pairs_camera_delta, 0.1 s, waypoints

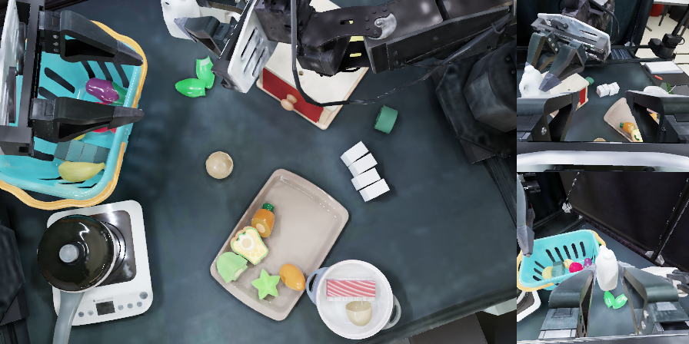R -76 -179 460, -85 -30 43, 42 -89 20, 24. L -124 -84 406, 92 3 39, 8 95 -29, 51. Camera 707, 0 -17 -99

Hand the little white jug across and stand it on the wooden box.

R: position x=+10 y=+28 z=-19 rotation rx=-2.1 ry=-1.1 rz=-7.3 grip=-24 | L: position x=+0 y=+0 z=-1 rotation rx=+0.1 ry=+0.1 rz=+0.4 grip=+1
